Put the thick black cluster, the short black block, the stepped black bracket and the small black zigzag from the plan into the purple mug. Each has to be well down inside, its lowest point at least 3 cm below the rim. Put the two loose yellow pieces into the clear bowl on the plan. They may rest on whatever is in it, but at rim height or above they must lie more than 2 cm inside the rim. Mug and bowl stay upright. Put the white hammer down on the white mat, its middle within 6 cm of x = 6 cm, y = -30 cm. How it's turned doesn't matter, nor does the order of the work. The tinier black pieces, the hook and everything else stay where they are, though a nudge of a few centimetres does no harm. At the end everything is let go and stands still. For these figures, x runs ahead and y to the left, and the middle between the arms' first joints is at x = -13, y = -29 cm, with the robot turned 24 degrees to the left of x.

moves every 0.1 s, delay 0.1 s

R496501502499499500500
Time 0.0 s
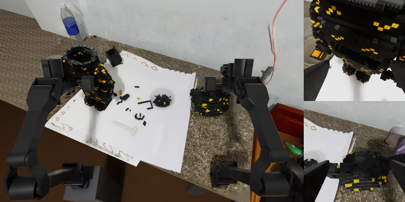C557 R580650373500567574600501499087 L423647371498564577600501502087

R484505507498494500500
R466510513496489499500
R447517517493483498500
R431521517492479497500
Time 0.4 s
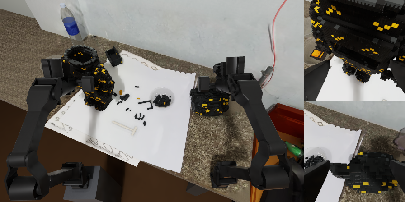C557 R570654377493571571600501509087 L423647371498564577600501502086

R417528513491475496500
R405534505490473496500
R397540494489471495500
R393543481490470494500
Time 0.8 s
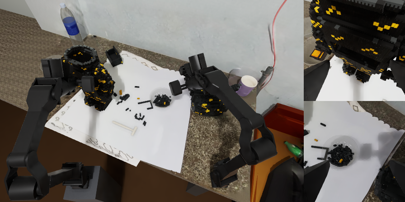C557 R536666380475580554590500543087 L423647371498564577600501502086

R395546468491470493500
R401548457492471492500
R412547449493473492500
R427544447494477493500
